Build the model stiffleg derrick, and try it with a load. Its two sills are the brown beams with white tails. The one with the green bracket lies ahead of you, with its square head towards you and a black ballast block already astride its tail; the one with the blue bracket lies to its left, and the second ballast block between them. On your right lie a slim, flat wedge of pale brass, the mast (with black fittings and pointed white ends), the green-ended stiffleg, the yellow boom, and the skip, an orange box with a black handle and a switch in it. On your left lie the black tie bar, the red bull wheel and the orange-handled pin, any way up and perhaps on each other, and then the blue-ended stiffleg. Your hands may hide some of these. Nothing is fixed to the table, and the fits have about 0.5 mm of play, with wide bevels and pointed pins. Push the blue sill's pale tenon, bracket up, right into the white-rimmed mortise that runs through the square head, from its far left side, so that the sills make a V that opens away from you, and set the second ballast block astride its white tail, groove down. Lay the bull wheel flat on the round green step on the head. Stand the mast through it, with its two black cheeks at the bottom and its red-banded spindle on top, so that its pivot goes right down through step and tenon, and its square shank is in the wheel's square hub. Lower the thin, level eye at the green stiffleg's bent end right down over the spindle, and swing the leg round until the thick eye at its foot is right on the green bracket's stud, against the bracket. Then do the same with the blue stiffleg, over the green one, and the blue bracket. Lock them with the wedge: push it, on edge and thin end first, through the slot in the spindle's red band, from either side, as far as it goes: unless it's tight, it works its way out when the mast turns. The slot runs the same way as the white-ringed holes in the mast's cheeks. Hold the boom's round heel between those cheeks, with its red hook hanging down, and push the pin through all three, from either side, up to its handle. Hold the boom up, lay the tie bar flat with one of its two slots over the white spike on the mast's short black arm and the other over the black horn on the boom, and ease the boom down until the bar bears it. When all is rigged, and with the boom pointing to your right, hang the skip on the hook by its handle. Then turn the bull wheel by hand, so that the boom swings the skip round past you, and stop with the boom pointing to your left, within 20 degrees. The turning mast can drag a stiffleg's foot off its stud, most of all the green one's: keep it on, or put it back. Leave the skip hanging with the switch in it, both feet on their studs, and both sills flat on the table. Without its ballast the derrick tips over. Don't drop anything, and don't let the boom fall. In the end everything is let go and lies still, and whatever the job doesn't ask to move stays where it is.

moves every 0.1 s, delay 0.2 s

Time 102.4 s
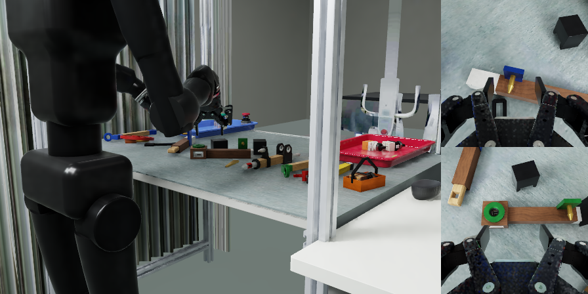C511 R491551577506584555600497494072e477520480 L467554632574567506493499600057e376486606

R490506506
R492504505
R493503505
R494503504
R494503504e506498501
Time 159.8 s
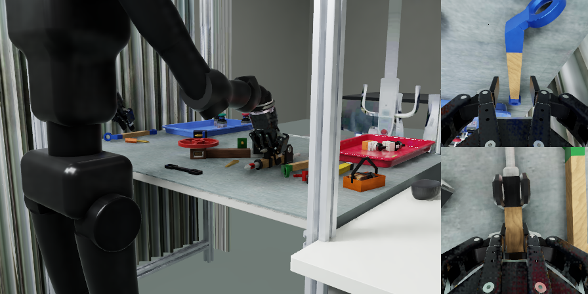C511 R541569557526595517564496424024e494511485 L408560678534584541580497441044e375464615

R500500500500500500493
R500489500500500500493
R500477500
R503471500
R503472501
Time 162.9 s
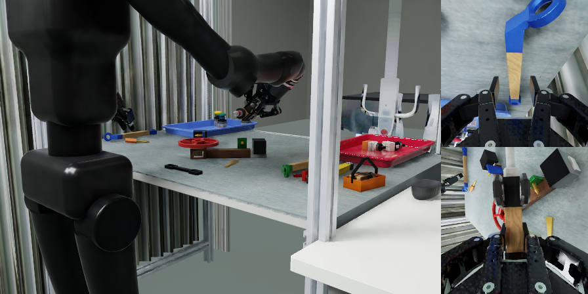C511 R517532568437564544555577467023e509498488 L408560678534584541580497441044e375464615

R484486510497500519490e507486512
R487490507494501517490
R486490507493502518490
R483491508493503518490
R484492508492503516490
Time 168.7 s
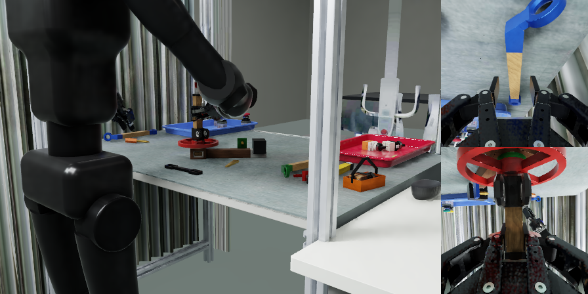C511 R481540587443528577419495441023e502507480 L408560678534584541580497441044e375464615

R500504500e504497499
R500504499499499499490
R501504499
R501504499
R501504499
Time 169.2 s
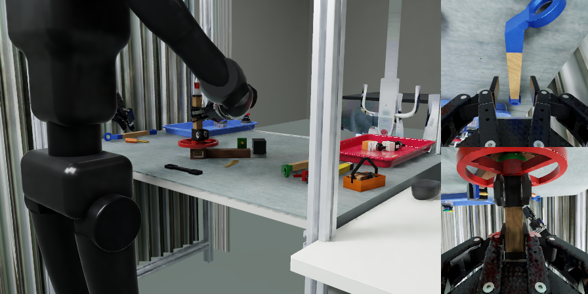C511 R481541587443527578418496442023e503506481 L408560678534584541580497441044e375464615

R501504499
R501504499
R501504499
R501503499
R501503499
R501503499
R501503499
R501503499
R501503499
R500503499
R500503499499500499524
R501503499499500499524
R500500499500500501517
hold
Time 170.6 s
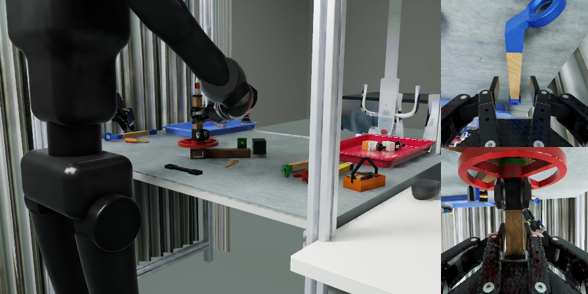C511 R481542587444529577418496442043e503505481 L408560678534584541580497441044e375464615

hold
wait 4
R508495489
R516490477
R515495481
R517500484499495493500
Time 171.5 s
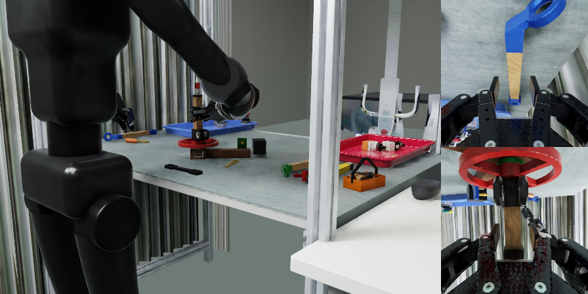C511 R484539582443528578419495442046e505504478 L408560678534584541580497441044e375464615

R523502482499491489500
R530503486499490486500
R527507490498489484500e521474511
R526506493498488484500e521472514
R527506492498488484500
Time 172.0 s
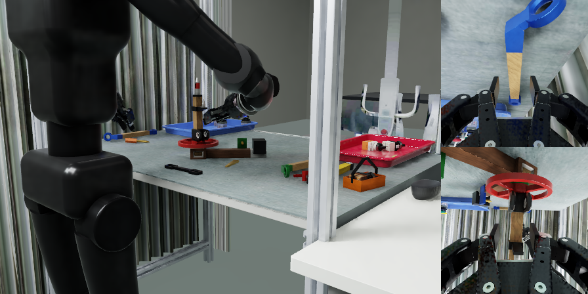C511 R495541574438540568429508430046e512497476 L408560678534584541580497441044e375464615

R527505493498488484500
R526506492498488484500
R526506493499489485500e513473514
R526506492498489485500e512472514
R528507490497488483500
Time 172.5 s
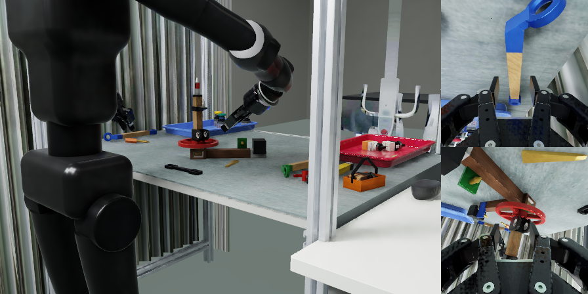C511 R507546569438559552451523416046e519486482 L408560678534584541580497441044e375464615

R527505492499488484500
R525506493499488485500
R524506493498488485500
R524506493498488484500
R525506493498488484500
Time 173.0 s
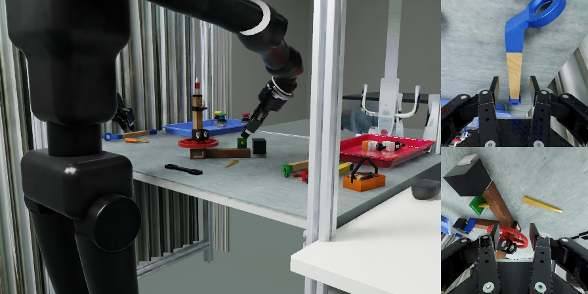C511 R522550563448578536479530407046e522476488 L408560678534584541580497441044e375464615

R525506493498487485500
R525506493499487485500
R524506493499488485500
R524506492498488485500
R524506492498488485500
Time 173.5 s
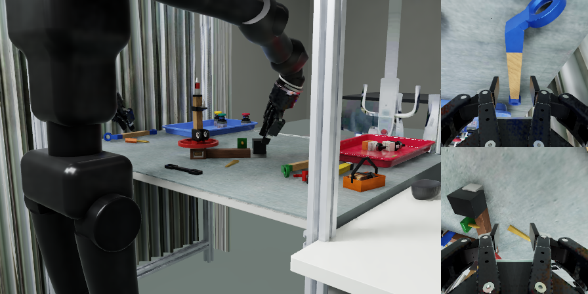C511 R535554559466591524510528405046e523472491 L408560678534584541580497441044e375464615

R524506492498488485500
R525506492498488485500
R525506492499488485500
R525506493499488485500
R525506491498488485500
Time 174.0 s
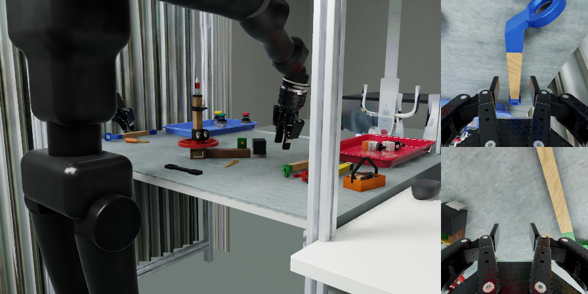C511 R548557554488598515538519409046e523470492 L408560678534584541580497441044e375464615

R523505492498489486500
R519504493499491488500
R516503495499492490500
R509502497499495495500
R507501498500497496500
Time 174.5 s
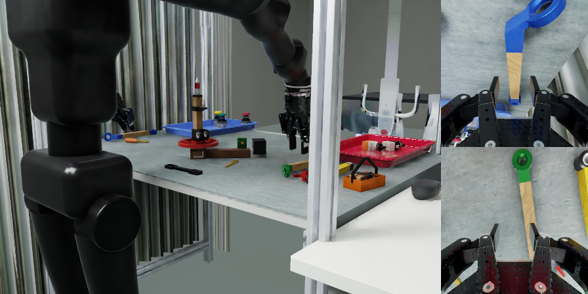C511 R559560550508599512557505418046e523469492 L408560678534584541580497441044e375464615

R508501499500496495500
R508502498499496495500
R508502498499497495500
R506502499500496496500
R505502498500496497500
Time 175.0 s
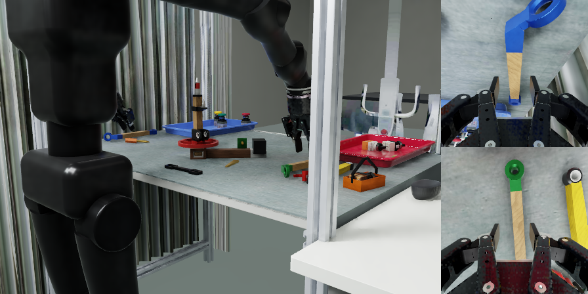C511 R563560549516598512562499421046e523470491 L408560678534584541580497441044e375464615

R506502497499497496500
R505501498499498497500
hold
hold
hold
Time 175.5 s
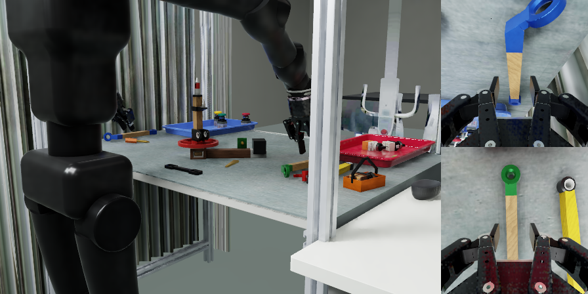C511 R565561548520597512565496424046e523471492 L408560678534584541580497441044e375464615

hold
R501511502
R503522504
R502523503
R501518503
R500510502500501500460
R498504501500501500460
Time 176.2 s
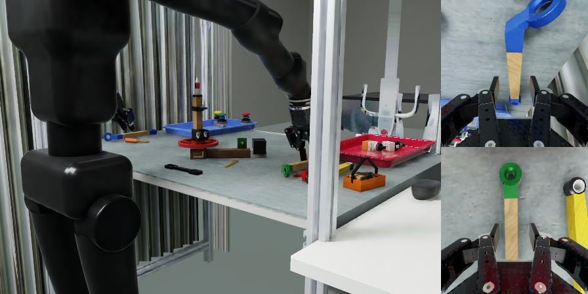C511 R567569550520597512566496425046e519476496 L408560678534584541580497441044e375464615

R500500500501500500467
R500500500501500500482
R500500500500500500482
R501500500500501500482
R500490500
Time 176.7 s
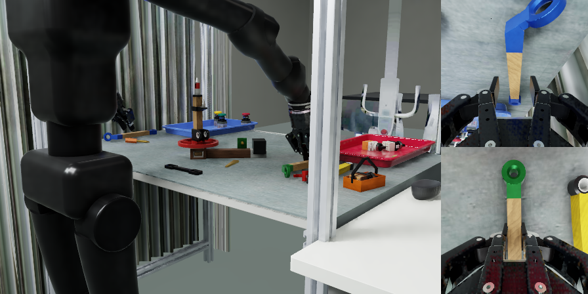C511 R566570550520597512565496424019e519477497 L408560678534584541580497441044e375464615

R499480500
R503473502
R504472501
R503483500
R503493500
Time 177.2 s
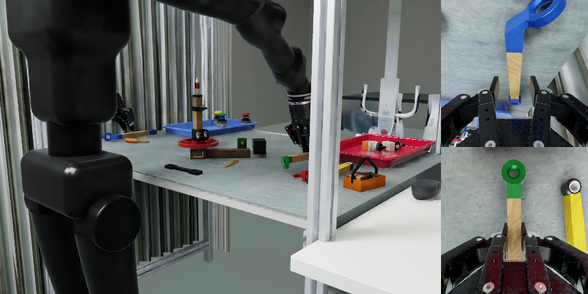C511 R565561550520597512565496424019e522472494 L408560678534584541580497441044e375464615

hold
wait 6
R495497503504505504490
R489495506509510508490
R488494507511511509490
R488495505511512509490
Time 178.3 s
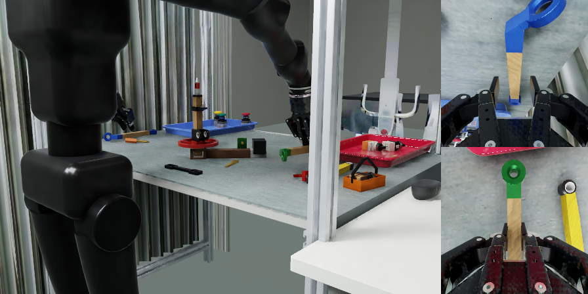C511 R564558551515597517559505419019e524469490 L408560678534584541580497441044e375464615

R488494506511512509490
R487493506510512510490
R487493506510512510490
R487493506511512509490
R486493506511512509490
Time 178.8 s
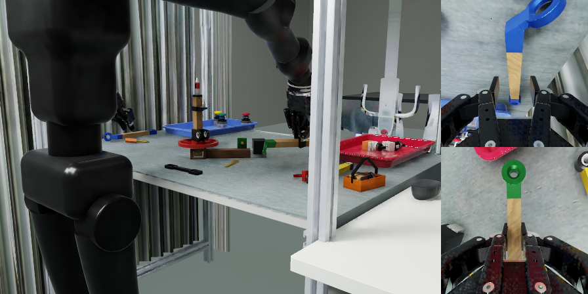C511 R558554555504594534537530412019e525470482 L408560678534584541580497441044e375464615

R486492506510511509490
R487492506510511509490
R487492506511512509490e497512481
R486492505511512509490e496514480
R485493505510512510490
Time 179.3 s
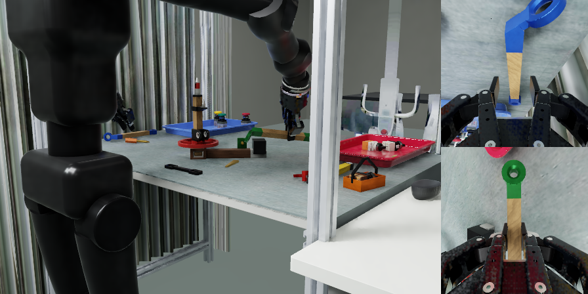C511 R551549559499585552511552415019e526472473 L408560678534584541580497441044e375464615

R486493505510512510490
R486492506511512509490
R486492506510512509490
R486492506510512510490
R487491506511511509490
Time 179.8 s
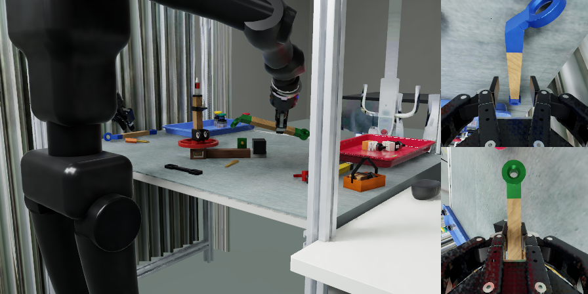C511 R544544562499573568482567428019e524478465 L408560678534584541580497441044e375464615

R486492505511511509490
R486492505510512510490
R486492505510512510490
R486492506511512509490
R485493506510512509490e487520492
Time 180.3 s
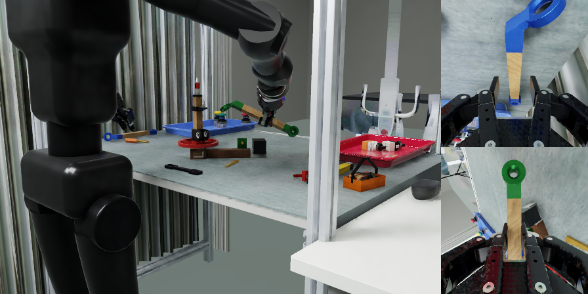C511 R538538566504558581455574449019e520484460 L408560678534584541580497441044e375464615

R484494507510511510490e486521494
R485493507511512510490
R486494506511512510490
R485494506511511510490
R486495506510512510490
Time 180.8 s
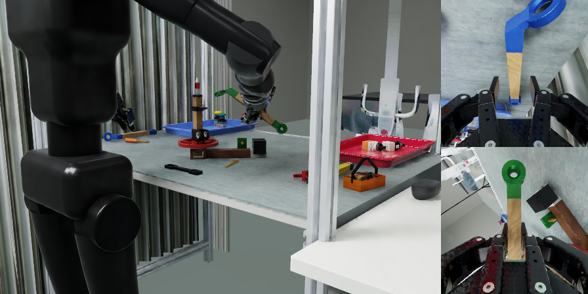C511 R532534569515543589435572477019e514492457 L408560678534584541580497441044e375464615

R485494506511512510490
R484494507511511510490
R483495507510511510490
R478493510510511509490
R474493512509510509490
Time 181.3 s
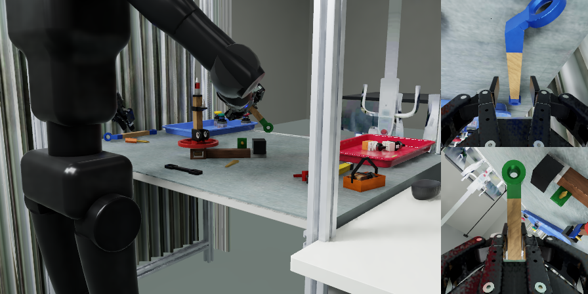C511 R525530572529529591421562506019e507502459 L408560678534584541580497441044e375464615

R482496508506506506490e480518509
R486500507502502502490e485513507
R486504507
R484504508
R487504506
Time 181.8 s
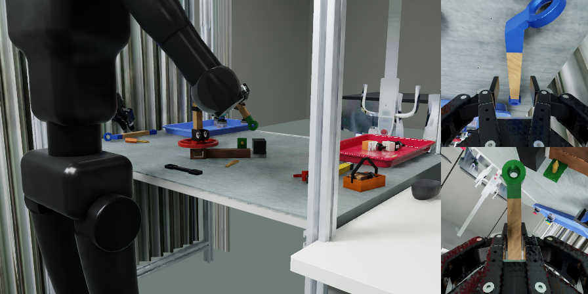C511 R516528577536523590418555518019e499510463 L408560678534584541580497441044e375464615

R490504504
R492503503
R493503503
R493503503
R493503503
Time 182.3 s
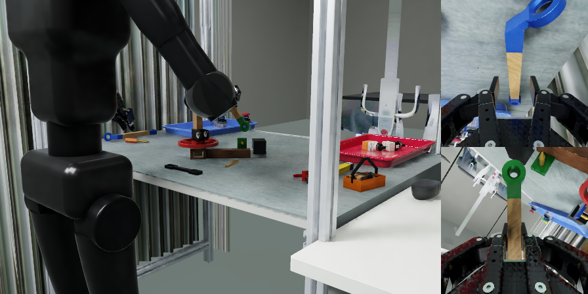C511 R511530579536523590418555518019e496512466 L408560678534584541580497441044e375464615

R493502503
R496502502
R498501501
hold
hold
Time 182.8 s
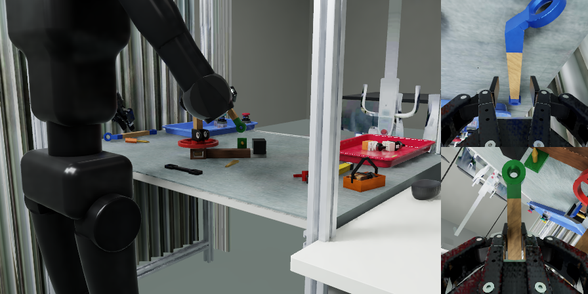C511 R509530580536524590418555518019e494513467 L408560678534584541580497441044e375464615

hold
R499506499
R499513499501499499490
R499516499
R500515499
R500515500
R500515500
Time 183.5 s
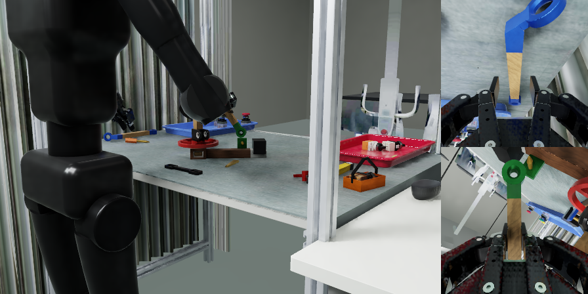C511 R509535580535522591419555518019e493514467 L408560678534584541580497441044e375464615

R499513499
R499510499
R499509500
R499508500e491505500
R499507500e491505499
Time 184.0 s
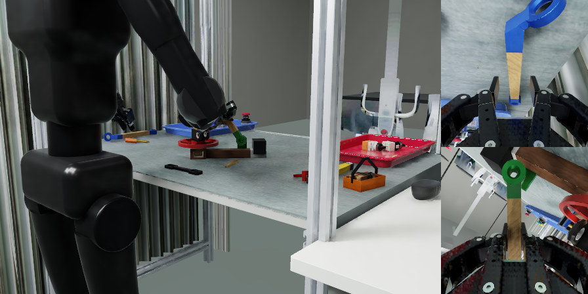C511 R509541580535522591419555518019e491515467 L408560678534584541580497441044e375464615

R500508499
R501506499
R501503500
hold
hold
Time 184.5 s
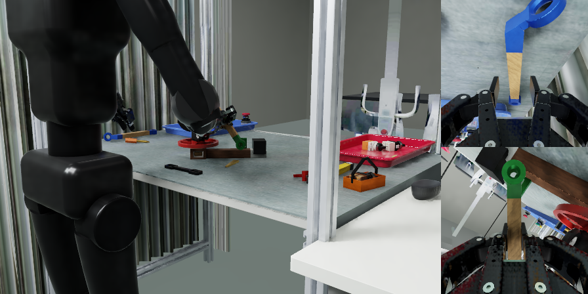C511 R508544580535523591419555518019e489516468 L408560678534584541580497441044e375464615

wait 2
R500500502500498500490
R500500504500495500490
R502500505500493500490
R503500505500494499490
R503499505500494499490
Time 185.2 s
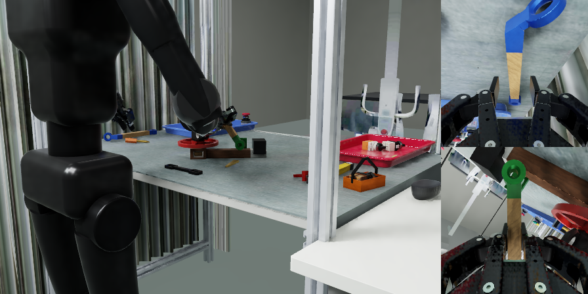C511 R508544582529523593417554513019e490515468 L408560678534584541580497441044e375464615

R502499505500494500490
R502499506500493499490
R501499507500492499490
R501500505500494500490
R500500505501495500490
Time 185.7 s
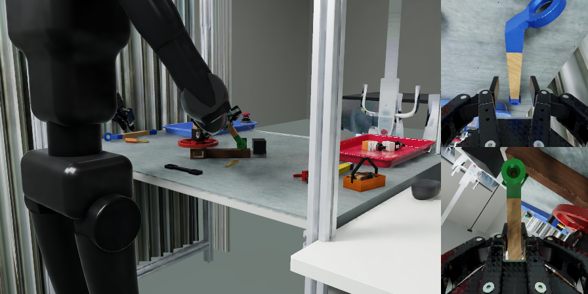C511 R508544585518522596416555503019e494513469 L408560678534584541580497441044e375464615

R499500506502495499490
R499500507502494499490
R499500505501496500490
R499500502
hold
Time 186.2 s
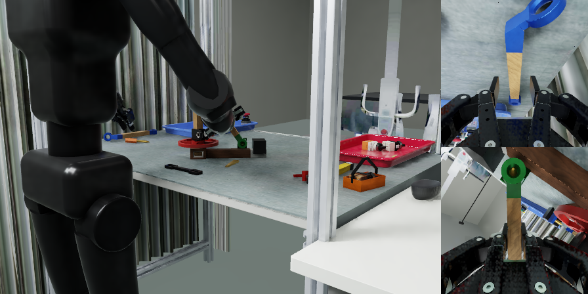C511 R509544588510519598417555497019e496512471 L408560678534584541580497441044e375464615

hold
hold
R499500501500500500522
R499500501500500500522
R499500500500500500518
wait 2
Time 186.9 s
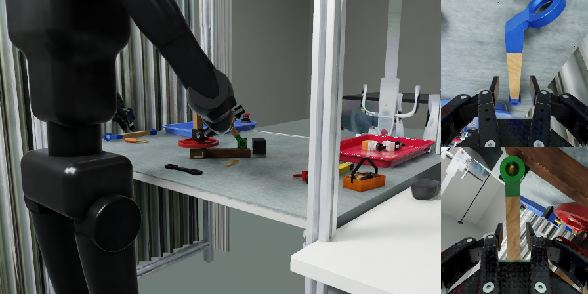C511 R508544588509519598416555497039e496512470 L408560678534584541580497441044e375464615

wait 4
R498498485
R496495471
R498498476499500501500
R501503485494505505500
R502506487489509509500
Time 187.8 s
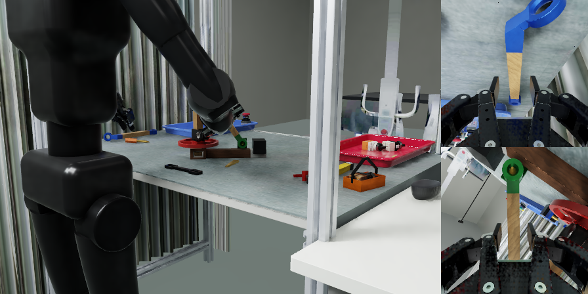C511 R507543580509520598416555497040e497511465 L408560678534584541580497441044e375464615

R501506490488509510500
R503507494488509510500
R503506497489509511500
R502505498489509511500e492506509
R502505498489509510500e492506511
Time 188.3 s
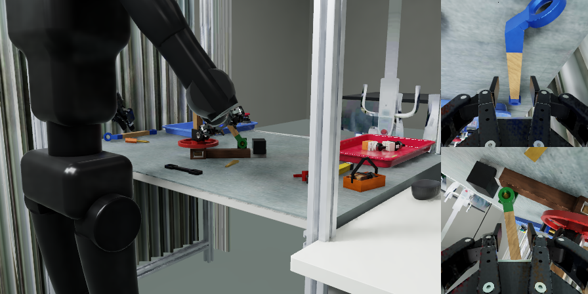C511 R509548574520545587407538502040e496511463 L408560678534584541580497441044e375464615

R501507497489510511500
R502506497489510510500
R503505499489509510500
R503505499489509510500
R504505498489510510500
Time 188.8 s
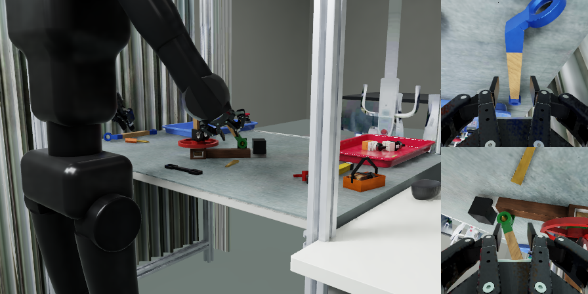C511 R509554570523568570403521512040e494513469 L408560678534584541580497441044e375464615

R503506498489510510500
R503506498489510510500
R503505499489510511500
R503505499489510510500
R503505499490509509500
